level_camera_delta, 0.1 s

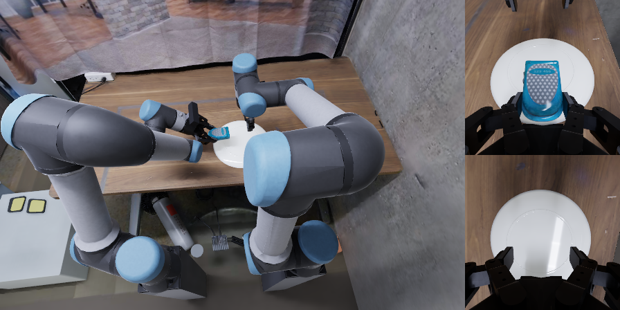R 49 800 642, 7 100 2, 19 1 -98, 72. L -95 852 618, 71 69 14, 15 4 -99, 49. Camera 957, -1 86 52, 100 2 0

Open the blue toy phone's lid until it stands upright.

R500500500500500500499 L587500514496495494460
